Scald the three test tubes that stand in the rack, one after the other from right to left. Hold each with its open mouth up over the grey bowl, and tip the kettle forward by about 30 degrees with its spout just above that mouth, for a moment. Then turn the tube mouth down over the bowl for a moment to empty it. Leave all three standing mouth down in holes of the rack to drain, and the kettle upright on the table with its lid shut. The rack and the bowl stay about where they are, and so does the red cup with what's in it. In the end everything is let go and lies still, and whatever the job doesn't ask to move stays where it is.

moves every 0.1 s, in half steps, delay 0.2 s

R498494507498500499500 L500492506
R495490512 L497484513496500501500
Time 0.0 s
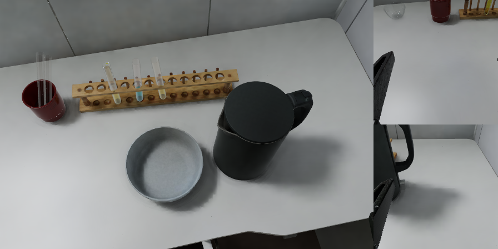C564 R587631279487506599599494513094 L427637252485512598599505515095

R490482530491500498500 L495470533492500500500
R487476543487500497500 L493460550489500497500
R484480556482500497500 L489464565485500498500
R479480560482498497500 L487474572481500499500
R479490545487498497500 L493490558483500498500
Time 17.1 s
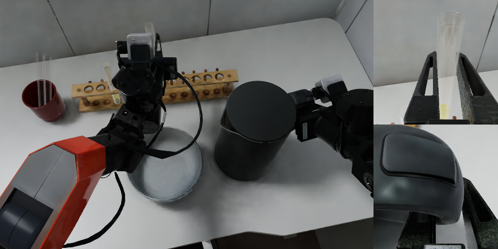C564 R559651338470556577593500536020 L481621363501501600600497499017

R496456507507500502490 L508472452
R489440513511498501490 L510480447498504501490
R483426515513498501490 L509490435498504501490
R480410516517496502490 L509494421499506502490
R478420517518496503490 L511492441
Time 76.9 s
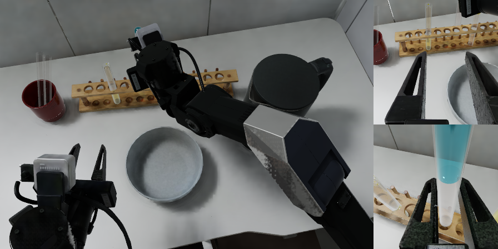C564 R474639362457537582589500546017 L461618300504525597600500496035

R499520498
R499514498
R500514500
R500514500
R500512500
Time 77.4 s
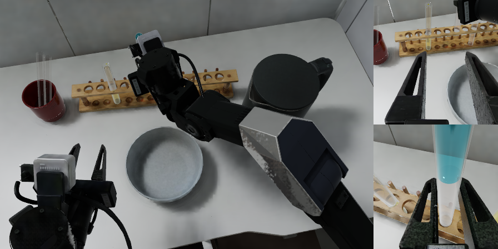C564 R474643362457537582589500546017 L461618300504525597600500496035

R501508498
hold
hold
hold
hold
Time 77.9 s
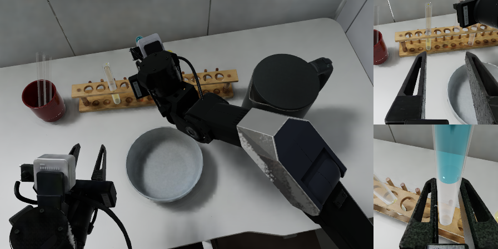C564 R474645362458538582589499546017 L461618300504525597600500496035

R500510500
R500520500
R500538500
R502550499
R502552499
R502534499
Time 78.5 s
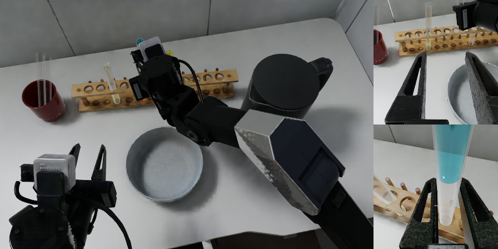C564 R474649362457536583589500546017 L461618300504525597600500496035

R502522501
R501518502
R501520502
R502524499
R502522499
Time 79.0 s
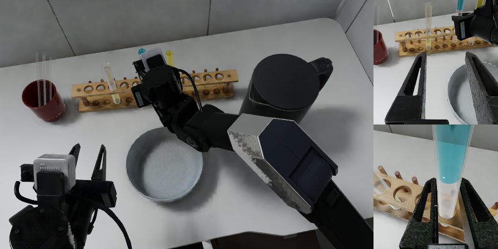C564 R474655362457537583589500546017 L461618300504525597600500496035

R502516501
R501514502
R501516502
R502514499
R502510499
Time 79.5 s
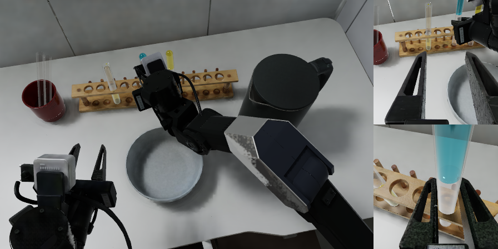C564 R474658362457537582589500546017 L461618300504525597600500496035

hold
hold
hold
R501500502500500500520 L497506513
R501500502500500500520 L495514526
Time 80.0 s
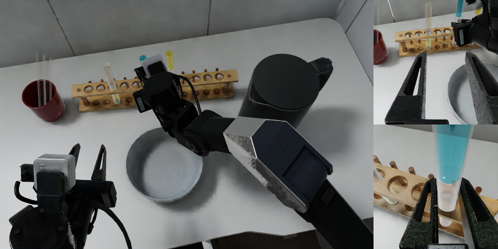C564 R474659362457537582589500546017 L461618300504525597600500496035

R506498492500500500515 L491530548502498501500
R510494483 L488540561
R513492478 L486552562499494502500
R518474468 L484552563499494502500
R525466456 L487554566
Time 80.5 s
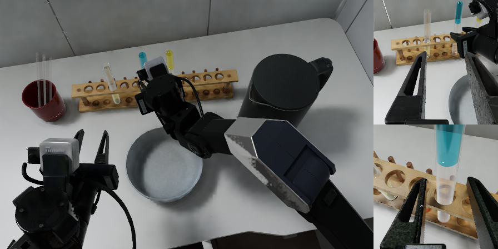C564 R476660360458538582589499546035 L460623310503522598600498497035

R531460448499502498500 L486556568499496504500
R521470465 L488540547
R524466468 L488540547501498502500
R536458465498502499500 L488538555
R547448460 L483548567504496501500
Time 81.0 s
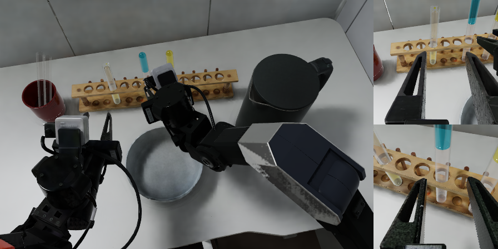C564 R481653351458538583589499545035 L458631323502521598600500498035

R529456471 L488542545
R532460474499500498500 L489542542501498502500
R544464471 L491538548502500501500
R553450467497502497500 L485540558504500501500
R535456478 L488538539
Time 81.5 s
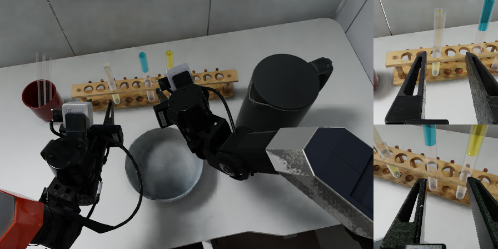C564 R490644344460541582589498545035 L456639335501516599600500499035

R539460483 L490528525500498500500
R551466482499500496500 L495518520
R564456478 L494512524504500499500
R544460486 L494512516
R547466489499498498500 L496508507
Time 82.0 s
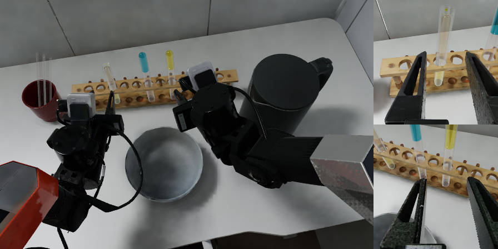C564 R499635339461541582590498544035 L455644342501516599600500499035

R557470490
R573460492 L499496502
R551466496 L498496501
R551474496498500501500 L498496501
R562480497
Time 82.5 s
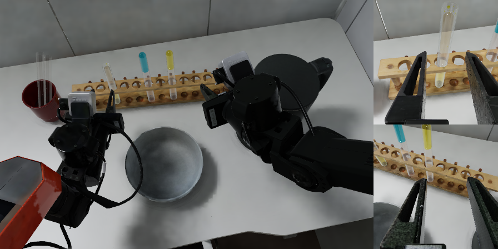C564 R513625337460541582590498544035 L454646343501515599600500499035

R579470499
R556474499
R555482497
R565488496498498499500
R582484498
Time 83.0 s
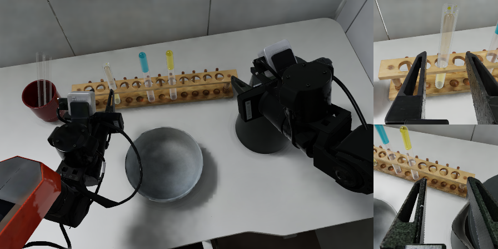C564 R525621336459542581589499546035 L454645343501515599600500499035

R560482500
R558490499498504499500
R567496494
R584494495498504499500
R559492496
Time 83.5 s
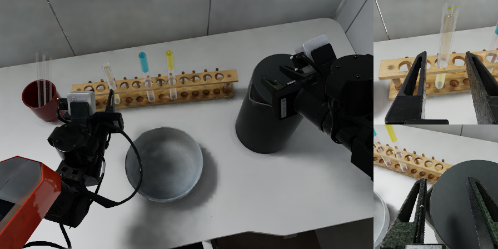C564 R540618336459544580589500546035 L454645343501515599600499499035

R559500494498506499500
R566508490496504499500
R583508492496506499500
R559504494498506501500
R557514495498508499500
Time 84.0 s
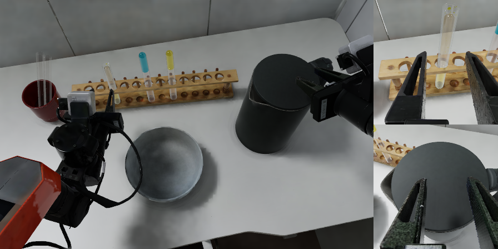C564 R556618335460546580590501544035 L454645343501515599600500499035

R560526494496506499500
R576532496495508497500
R551520496498506499500
R539526499498506499500
R532532502495502497500
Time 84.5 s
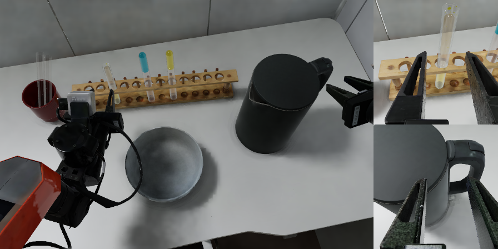C564 R570623334465549580592502539035 L454645343501515599600500499035

R534538503493504498500
R528534503495504497500
R523526502
R516520500
R513518501498502499500
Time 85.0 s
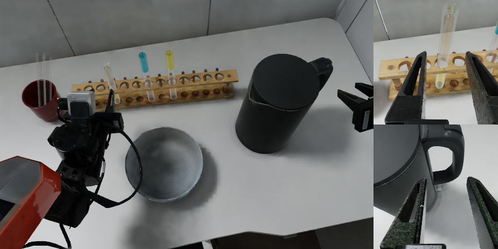C564 R576629334467551580593501538035 L454645343501515599600500499035

R510518499
R509516502498502499500
R511518501
R509518502498500499500
R508514500
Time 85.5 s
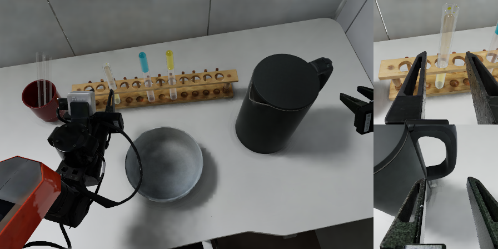C564 R578632335469551580593501536035 L454645343501515599600500499035

R504508499
R502504499
hold
hold
R499510511498496499500 L501508512503500503500
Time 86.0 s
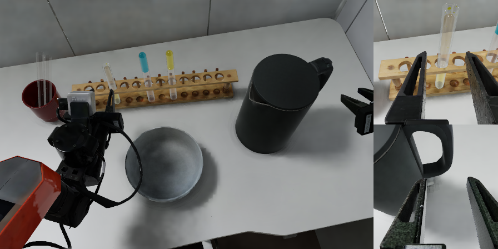C564 R579634335469552579593501536035 L454645343501515599600500499035

R496518524498492499500 L503514526504500507500
R492530548498488501500 L505528542502500508500
R490534561500486500500 L506534552502500508500
R494532552500490500500 L504530543502500506500
R487532549500494500500 L501528541
R482528548500494500500 L501522541
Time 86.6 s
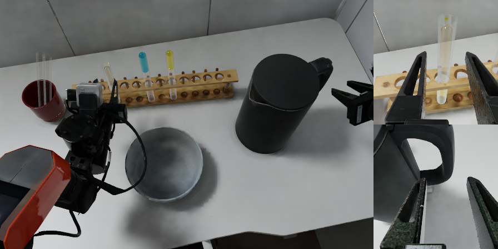C564 R578640343463553576590501544035 L455647351501510599600505499035

R480526541 L499514535
R484522533 L500510521498498501496
R483516530 L499504513
R485514527 L500502508
R487512520 L500500508
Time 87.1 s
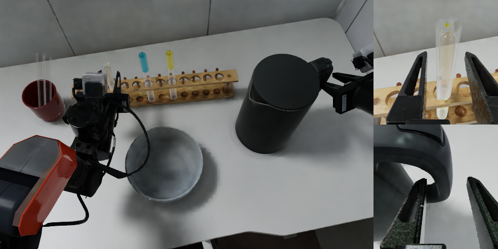C564 R574647353460553575588500547035 L455650359500511599600505499032

R490510517 L500502506
R494506514 L499504504
R493504512 L499502502
R493504512
R492506515 L498500501
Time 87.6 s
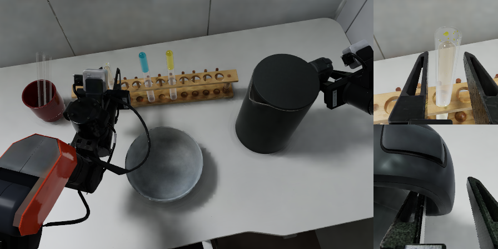C564 R572649357460554574588500547035 L456649360500511599600505499031

R492506515 L500498500
R494504510500500500465 L500498500500500500477
R497498505502500499465 L500500500500500500477
R501496504502502499478 L500500500500500500487
R501498502501502502481 L500500500500500500492
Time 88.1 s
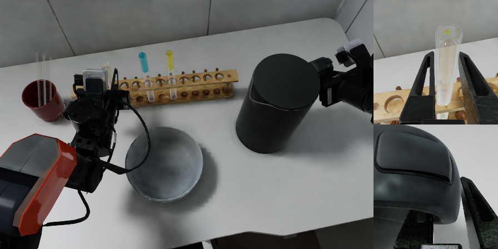C564 R571651358460554574588500548020 L455650360500511599600506499017

R499496502501500502481 L500500500500500500492
R499496502501500502481 L500500500500500500492
hold
hold
hold
hold
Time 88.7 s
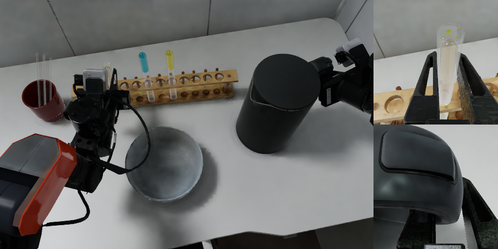C564 R571651359460553574588500548020 L455650360500511599600506499016

hold
R500492500 L498488501
R500486500 L498478501
R498468501 L500446500
R498448499 L502420501
R484422494506500498490 L504392501
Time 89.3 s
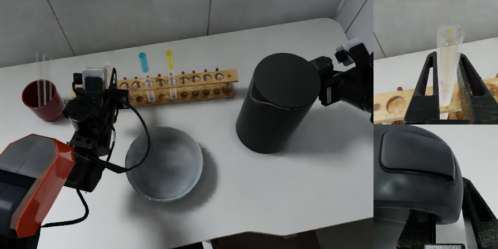C564 R571651359460556573588501547020 L455648360500513599600506499016

R471398493513500496490 L506378500506500500490
R449378487519502495490 L508378498506500500490
R431378476522502496490 L507380496506500498490
R425390469520498497490 L513406486
R427402468518498497490 L519428478
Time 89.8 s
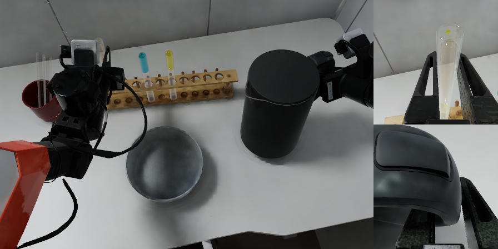C564 R567640353469560574591496541020 L456626360500514599600507499017

R439410473518500497490 L522450475501502498490
R440408477520500499490 L532470460499504498490
R440406477521500500490 L540478443501504496490
R439404475521500502490 L548488433499506496490
R444408478519500503490 L549490430499506496490
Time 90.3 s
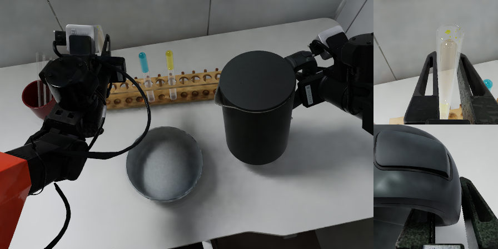C564 R554630345477561576591487538020 L461617353500513599600506499017

R452412482520498505490 L549488430501506496490
R456416485520498505490 L549488430501506496490
R469428494519500507490 L533488455
R475434499517498510490 L533488454501506498490
R482436501517500510490 L534492445499504498490
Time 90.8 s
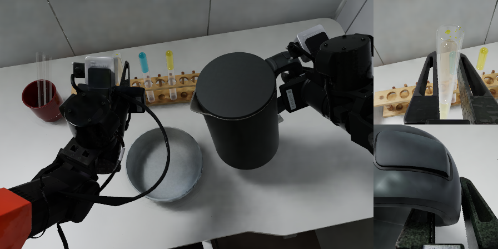C564 R546623339481560577591481537020 L471617338505516599600504495017

R484436500517500508490 L547494431499506496490
R484438502517500510490 L533492454501506496490
R487440504518500512490 L531494456501506498490
R490444507518500512490 L529494455499504498490
R490444507516498512490 L536496451499506496490
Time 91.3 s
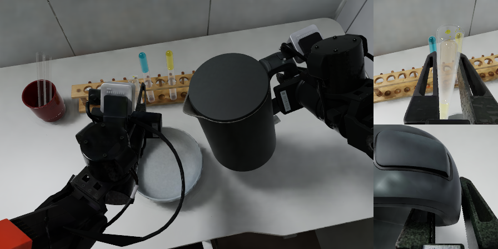C564 R544621338482560578591480537020 L478616327506516598600503493017

R492446508516498512490 L528494459
R492446508515498510490 L522496467
R494454508515500508490 L515496479
R495470504510500506490 L512496484499504498490
R498490501 L510498485
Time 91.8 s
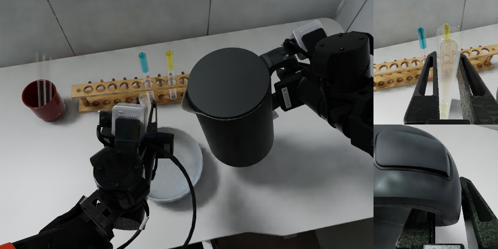C564 R543615339479554581591482536020 L484616319509517598600502491017

R500500500 L510496483
L510498483
L510498483
L510500483501502498490
L510498485
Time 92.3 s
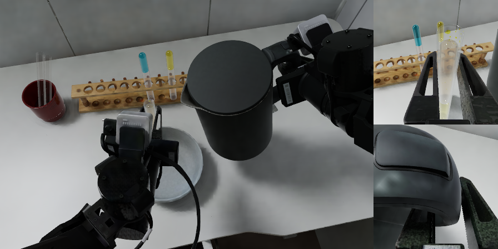C564 R543614339478553582592482536020 L486616316510517598599501490017

L506498492
L503496497
L501496498
L501496498
L501496498
